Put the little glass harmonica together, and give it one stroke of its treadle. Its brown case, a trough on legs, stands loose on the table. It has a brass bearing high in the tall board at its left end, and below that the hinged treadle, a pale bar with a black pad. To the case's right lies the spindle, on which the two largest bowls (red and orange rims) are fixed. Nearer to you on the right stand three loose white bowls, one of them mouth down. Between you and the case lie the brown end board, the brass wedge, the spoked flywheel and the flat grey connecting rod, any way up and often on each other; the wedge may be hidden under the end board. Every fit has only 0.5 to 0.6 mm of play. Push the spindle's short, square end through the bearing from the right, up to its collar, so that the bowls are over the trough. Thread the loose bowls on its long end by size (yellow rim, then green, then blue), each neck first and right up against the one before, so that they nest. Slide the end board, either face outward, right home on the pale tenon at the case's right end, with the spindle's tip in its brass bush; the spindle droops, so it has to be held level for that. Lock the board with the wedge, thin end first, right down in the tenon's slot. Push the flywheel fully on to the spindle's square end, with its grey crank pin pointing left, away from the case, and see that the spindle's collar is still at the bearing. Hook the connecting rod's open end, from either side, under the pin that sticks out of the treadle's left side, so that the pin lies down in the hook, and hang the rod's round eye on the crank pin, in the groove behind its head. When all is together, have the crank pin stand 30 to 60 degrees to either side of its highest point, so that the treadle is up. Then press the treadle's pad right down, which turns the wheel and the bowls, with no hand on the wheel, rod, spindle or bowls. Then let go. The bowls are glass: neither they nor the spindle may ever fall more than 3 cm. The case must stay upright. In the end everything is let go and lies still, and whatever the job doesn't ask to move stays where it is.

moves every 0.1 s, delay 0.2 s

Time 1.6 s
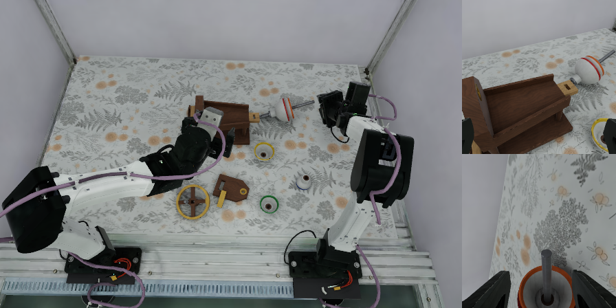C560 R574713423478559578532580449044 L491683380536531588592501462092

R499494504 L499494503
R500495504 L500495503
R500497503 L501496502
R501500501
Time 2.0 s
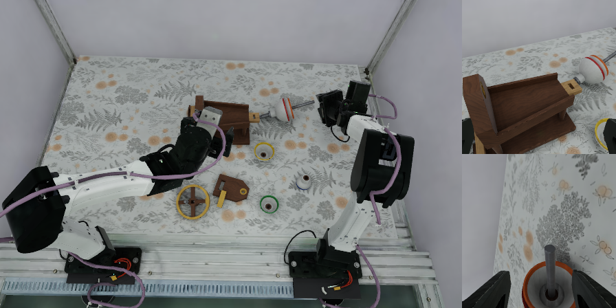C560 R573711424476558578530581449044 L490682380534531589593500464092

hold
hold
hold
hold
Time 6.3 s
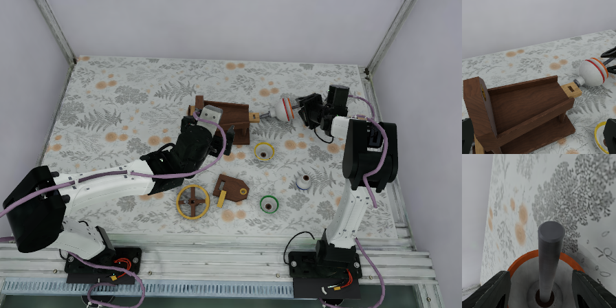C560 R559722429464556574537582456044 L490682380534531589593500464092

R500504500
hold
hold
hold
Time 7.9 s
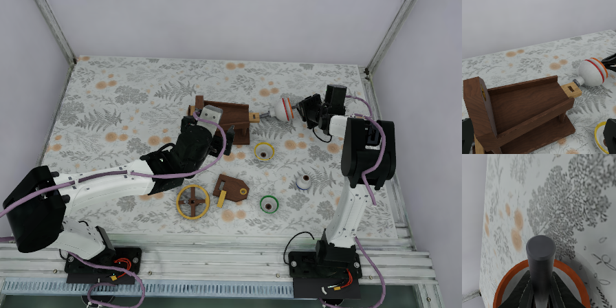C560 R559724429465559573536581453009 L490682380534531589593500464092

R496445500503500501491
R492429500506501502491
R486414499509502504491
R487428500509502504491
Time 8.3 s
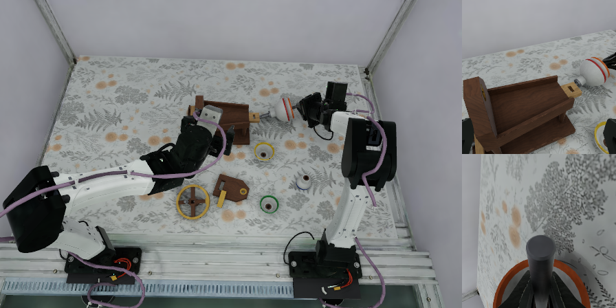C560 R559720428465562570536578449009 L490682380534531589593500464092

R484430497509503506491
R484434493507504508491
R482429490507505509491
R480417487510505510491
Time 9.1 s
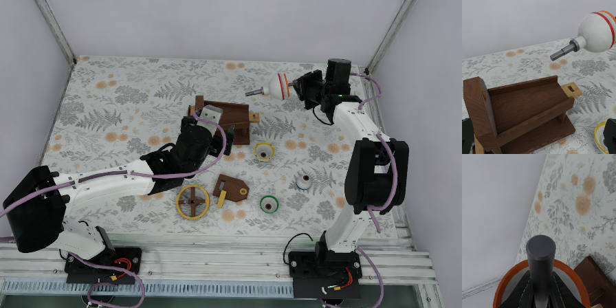C560 R548688425461550578527587458009 L490682380534531589593500464092

R474496477512505516491
R475507474513505517491
R481501480515505516491
R481490486518505514491
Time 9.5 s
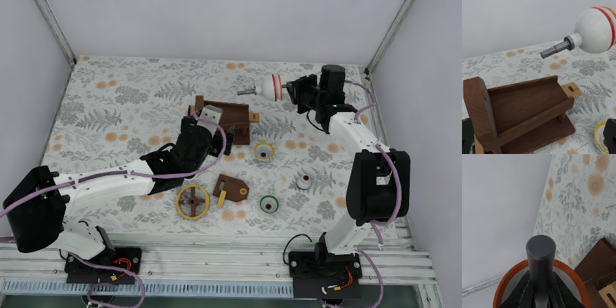C560 R541693417458546578518589458009 L490682380534531589593500464092

R479479491520505513491
R483470495519504511491
R483472499516504509491
R486475503514504507491
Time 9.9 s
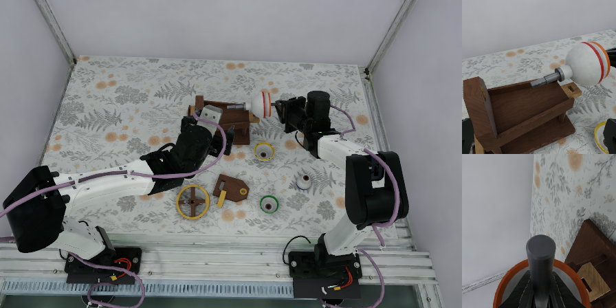C560 R533701411456539581510592461010 L490682380534531589593500464092

R485482503512504506491
R489488501509503504491
R492495501506504504491
R495497501505504503491
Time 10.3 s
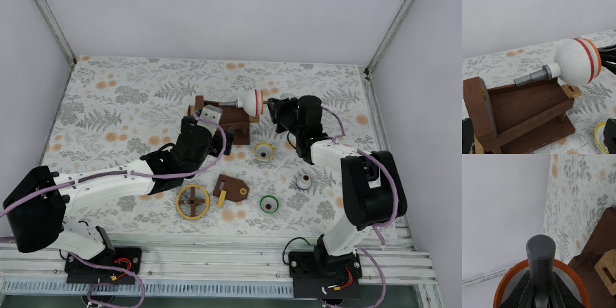C560 R528698411455531584507595469010 L490682380534531589593500464092

R495496501505504504491
R494497500505503504491
R494496500505503504491
R495495500505503504491
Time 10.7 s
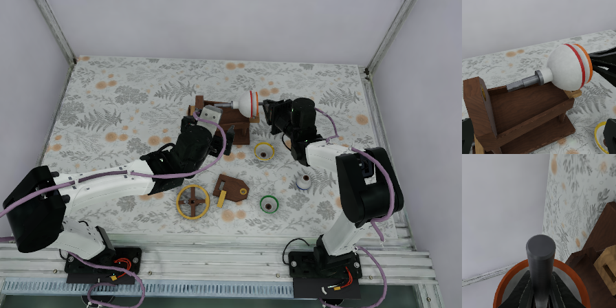C560 R525700411456531584507595469010 L490682380534531589593500464092

R494494501505503503491
R496493500505503504491
R499492500505503504491
R501491501505503504491
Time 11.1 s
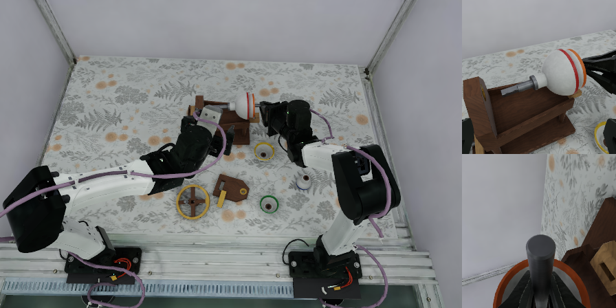C560 R523702411456531584507595469010 L490682380534531589593500464092

R502490501505503504491
R502490501505503503491
R502490500505502503491
R502490500504502503491
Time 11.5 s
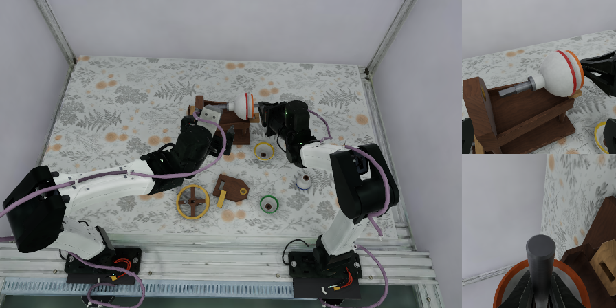C560 R523702412456530585506595469010 L490682380534531589593500464092

R501490500504501503491
R500491501503501502491
R500492501503500501491
R499495500
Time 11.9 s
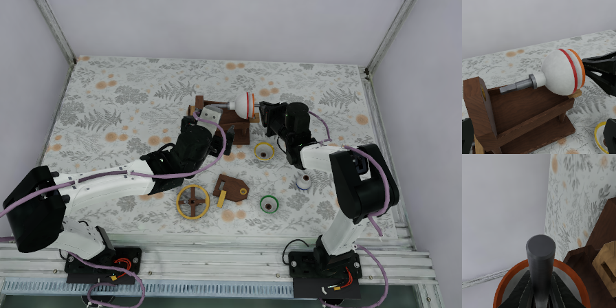C560 R523701412457527586504596472010 L490682380534531589593500464092

R500497500
hold
hold
hold
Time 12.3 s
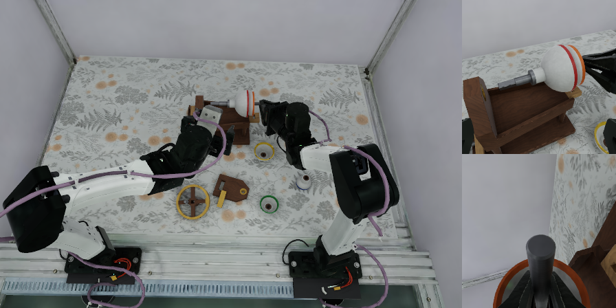C560 R523700412457526587503596473010 L490682380534531589593500464092

R496500499
R493500498
R493500499
R492501499
R493501500500501501491
R494501501
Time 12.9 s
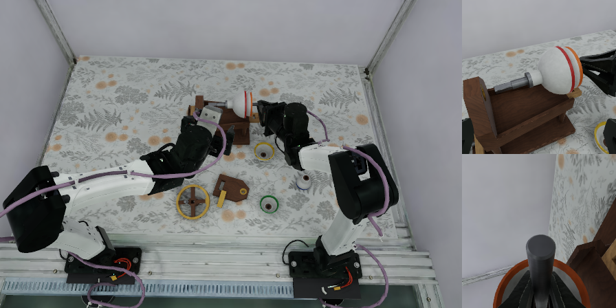C560 R521700411456526586504596473010 L490682380534531589593500464092

R493501502
R495502502
R495503503
R496503503
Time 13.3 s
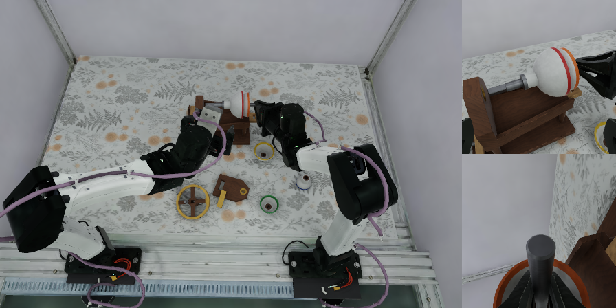C560 R519699410456525586503596474010 L490682380534531589593500464092

R497503504
R498503504
R499503505
R499503505
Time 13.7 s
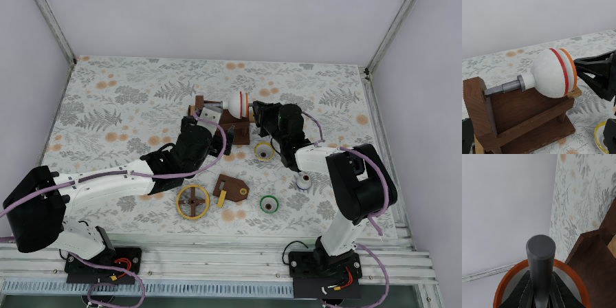C560 R518699410456525586503596474010 L490682380534531589593500464092

R499503504
R499503504
R499500504
R499497503
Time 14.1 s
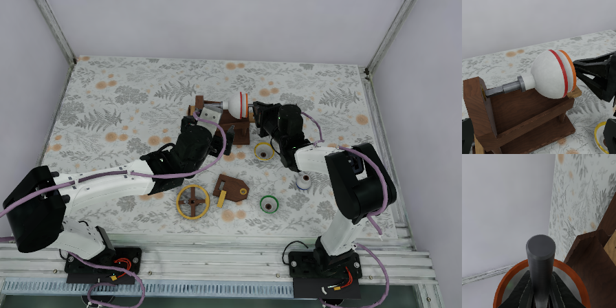C560 R518701410457526586503596472010 L490682380534531589593500464092

R499494503
R499494502
R499496501
hold
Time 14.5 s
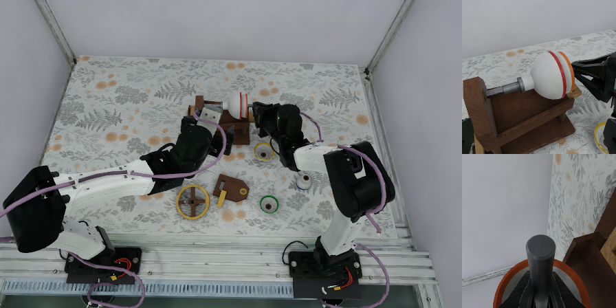C560 R518700411457526587503596473010 L490682380534531589593500464092

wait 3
R499500500
R498500500
R498500499
R498499499
R498499499
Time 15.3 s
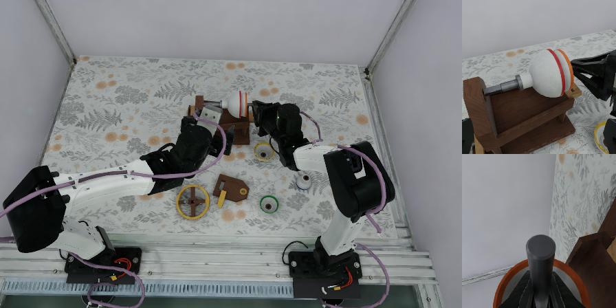C560 R517700411457525587503596473010 L490682380534531589593500464092

R498499498
R498499498
R499499499
hold
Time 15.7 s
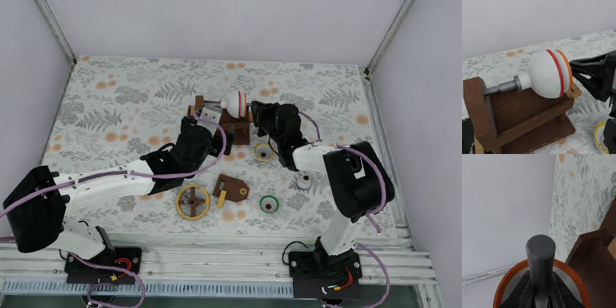C560 R517700411457525587503596473010 L490682380534531589593500464092

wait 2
R496499499
R490499499
R485499499
R481500500
R480502500
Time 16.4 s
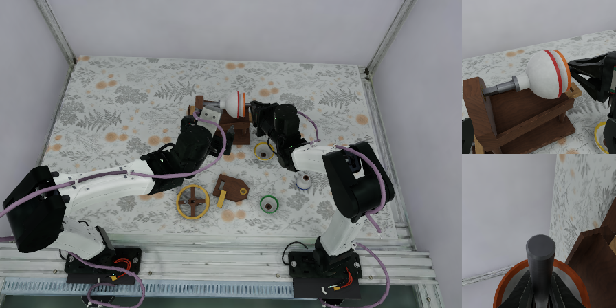C560 R515699411458525587503596474010 L490682380534531589593500464092

R479504501499500499491
R480504501499501499491
R480504501
R481504501
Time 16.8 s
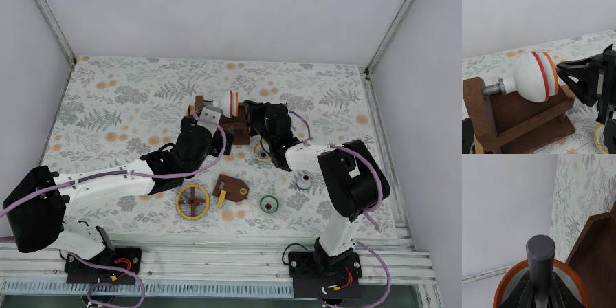C560 R509699411458525587504597474010 L490682380534531589593500464092

R484505502499501499491
R485505501
R481505499499498499491
R480505497499496499491
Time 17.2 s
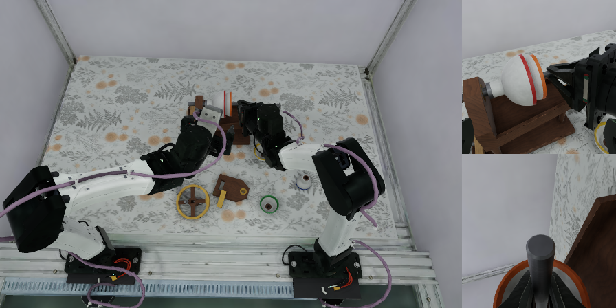C560 R505700411459525588504596474010 L490682380534531589593500464092

R480505495499494500491
R478505493499492501491
R480504491499489502491
R481503489499486503491
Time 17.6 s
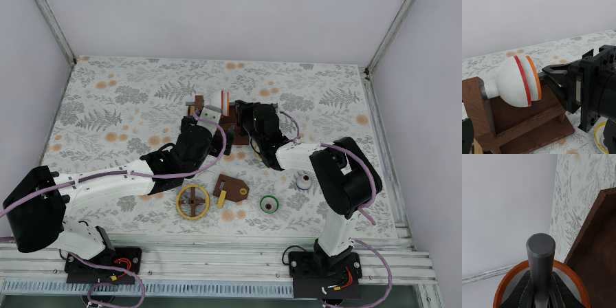C560 R504700411460525588504596474010 L490682380534531589593500464092

R481503488499485504491
R481503488499485504491
R480504490499488503491
R480503490499489502491
R478504491499489502491
R478504491499489502491
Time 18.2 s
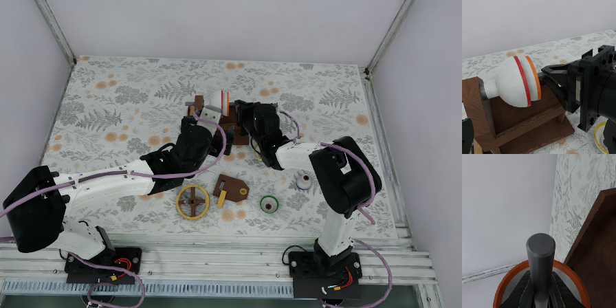C560 R504700411459525588503596474010 L490682380534531589593500464092

R478504491499489502491
R500500500500500500491
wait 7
R499500499500499500535
R499500500500500500535
R499501499500500500530
R500505498
R502510498497500498500
R503511498497500498500
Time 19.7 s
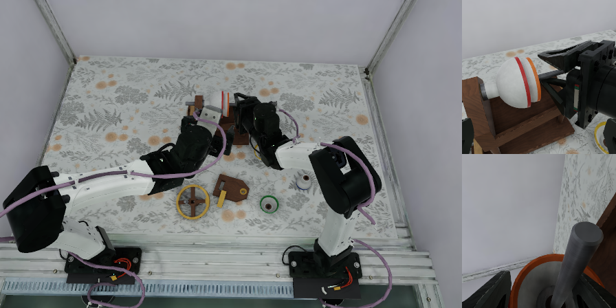C560 R503697412458522588501597477044 L490682380534531589593500464092

R503510498497500498500
R508508489497500498500
R513505479497500498500
R518502470497500498500
R520495466
R521493468500499492500
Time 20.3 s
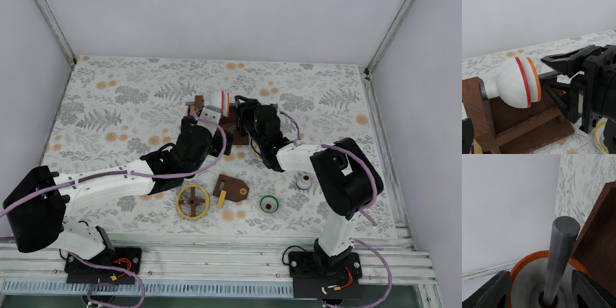C560 R505699408458524588503597475044 L490682380534531589593500464092

R523497470500498486500
R527504470500496473509
R532509470500494463509
R536514468500491455511
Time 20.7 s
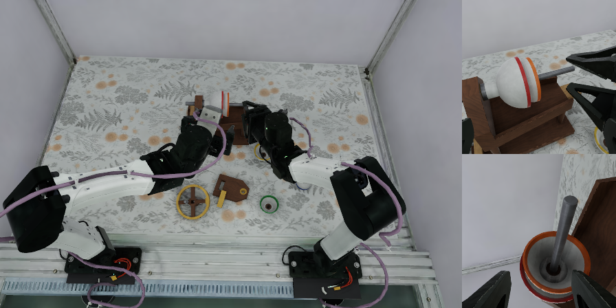C560 R510692399458524588508597478047 L490682380534531589593500464092

R539520465499489451506
R542527461498488449510
R542533457496486448506
R533543461495484448510
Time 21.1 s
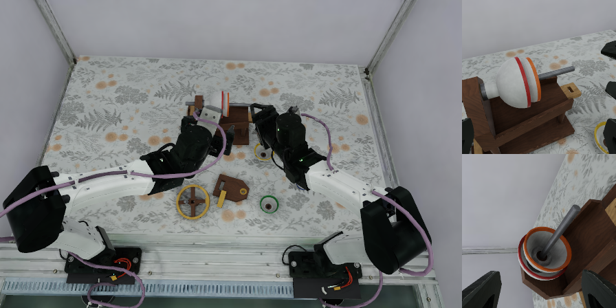C560 R519687390462533586543589485060 L490682380534531589593500464092

R526551467494483448506
R518559474493481448510
R514562477493480449506
R514557479495479450509
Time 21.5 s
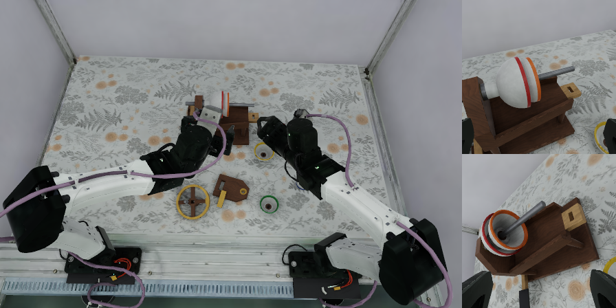C560 R526693381466548581577564495071 L490682380534531589593500464092

R512554479496478451506
R514550479497477452509
R515547479497476452506
R515537484497483463500
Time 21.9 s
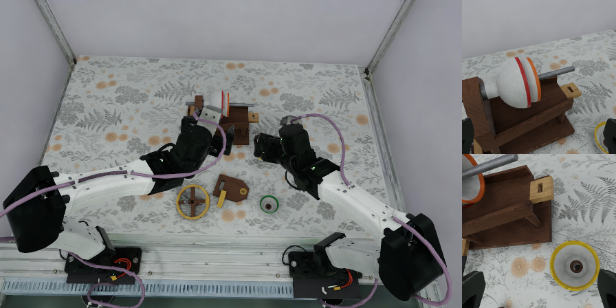C560 R527703376472562573595529512082 L490682380534531589593500464092

R514529488497489474500
R513522492497495484500
R511519494497498489500
R510517495497500491500
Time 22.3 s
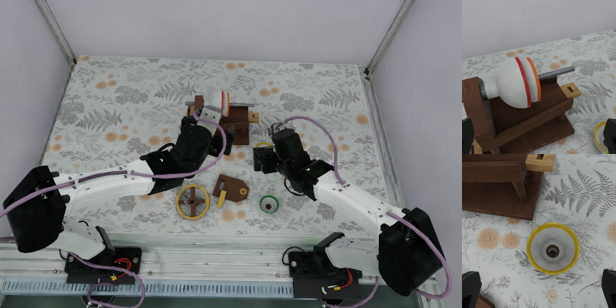C560 R529708373477568570596505526085 L490682380534531589593500464092

R510517495497500492500
R508515495497500493500
R505510496498500496500
R502504499
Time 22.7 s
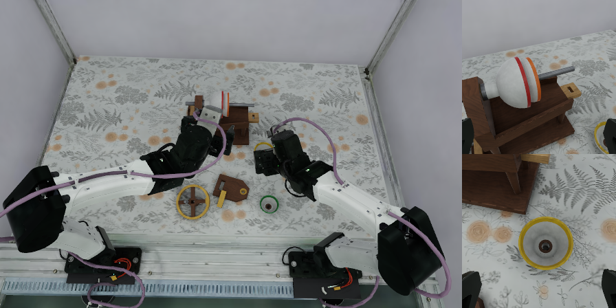C560 R531711372481571568596500527085 L490682380534531589593500464092

hold
hold
hold
R496507508
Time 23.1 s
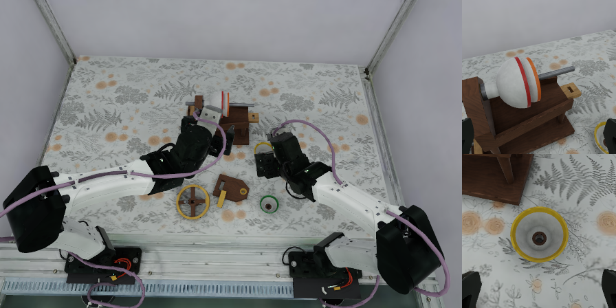C560 R532712372482572568596498527085 L490682380534531589593500464092

R494516517
R492522524
R492519526503501503500
R491509525505500505500
R492502524506500506500
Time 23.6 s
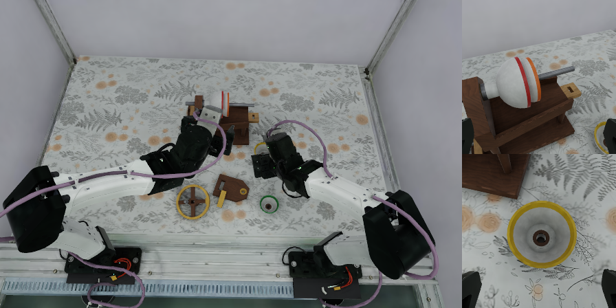C560 R530721374485575564596496528085 L490682380534531589593500464092

R492500522505500506500
R493500519504500506500
R493497515504500505500
R494495515504499505500
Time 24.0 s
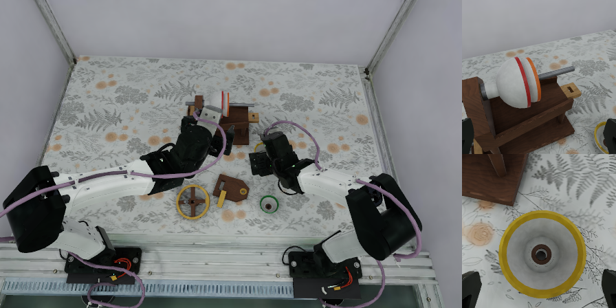C560 R529725379485574566596496527085 L490682380534531589593500464092

R494495514504499505500
R494495514503499505500
R494497514503500505500
R494496514503500505500
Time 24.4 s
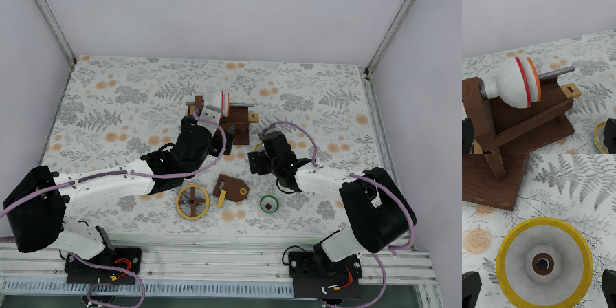C560 R529727381484573566596496527085 L490682380534531589593500464092

R494494514503500505500
R495491513503500505500
R495489512504500505500
R495488512504500505500
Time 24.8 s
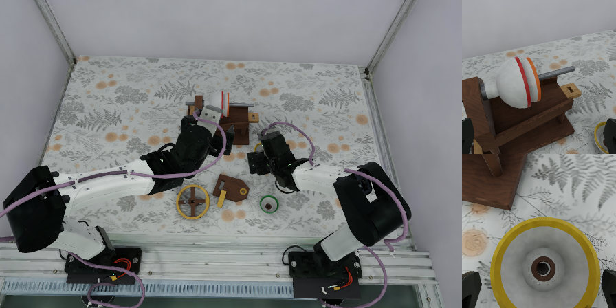C560 R528729381485574566596496527085 L490682380534531589593500464092

R495488511504500505500
R495489510503499505500
R496490509503499504500
R496491508502499503500
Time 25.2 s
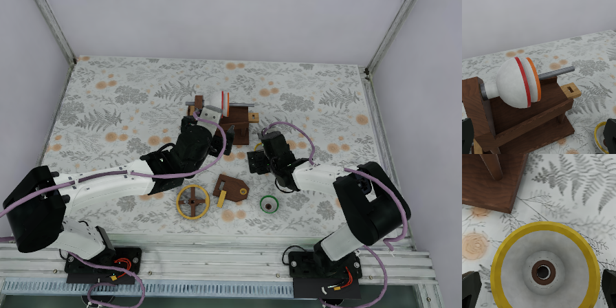C560 R528728382484572567596497526085 L490682380534531589593500464092

R496492506
R497495503
hold
R501501499
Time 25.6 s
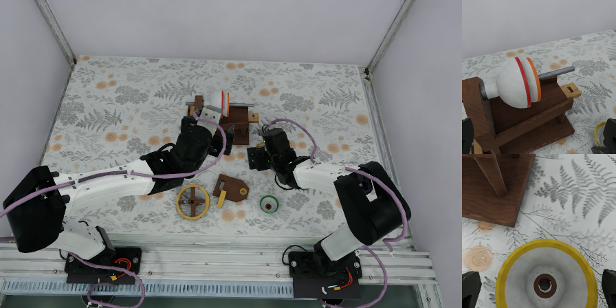C560 R527725385481570569596500527085 L490682380534531589593500464092

R501501499
R501501499
R501501499
R501501499
R501501499
R501501499
R501502499
R501502499
R501501499
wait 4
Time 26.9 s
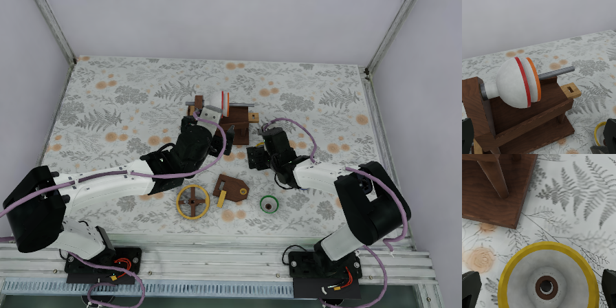C560 R527726384481571568596500527085 L490682380534531589593500464092

hold
R502500500
R503501501
R503501501
hold
R500501499500500500473
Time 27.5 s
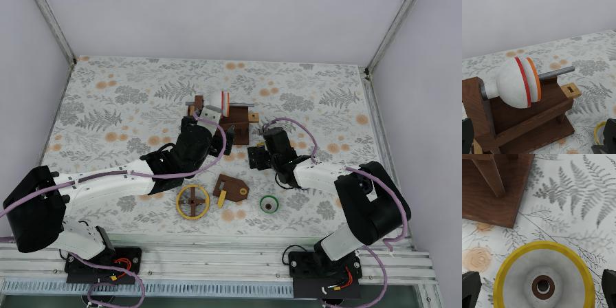C560 R528726385482571568596499527085 L490682380534531589593500464092

R499500499500500500473
R499501499500500500482
R499501499500500500494
R499501499500500500494
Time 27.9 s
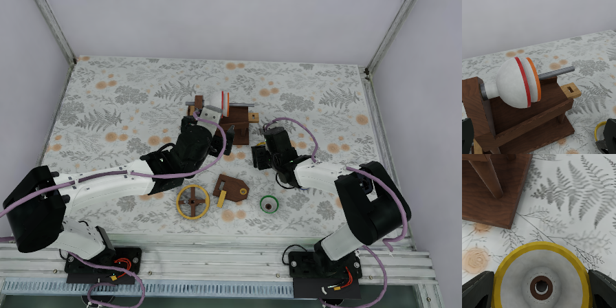C560 R528726385482571568596499527065 L490682380534531589593500464092

R499501499500500500494
R500495499500500500504
R500489499
R500479499
R500468500
R500459504498502505500
R501456508496505509500
R504466510490509517500
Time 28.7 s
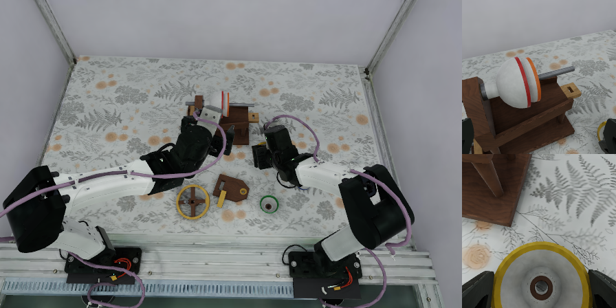C560 R528721385482571568596499527065 L490682380534531589593500464092

R508477511484514522500
R509486512479517529500
R506490512476518533500
R504495512474519536500
